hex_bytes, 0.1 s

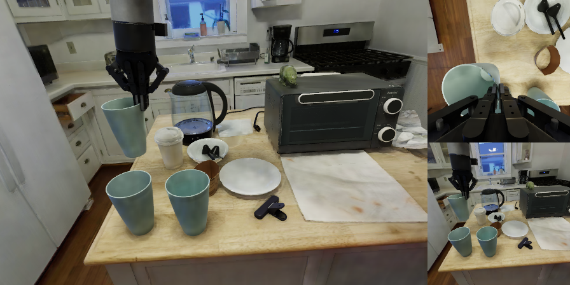R -170 147 477, -13 99 1, 99 13 -6, 3. Camera 409, -3 48 88, 100 6 0

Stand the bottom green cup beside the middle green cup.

800808842800800800FFF
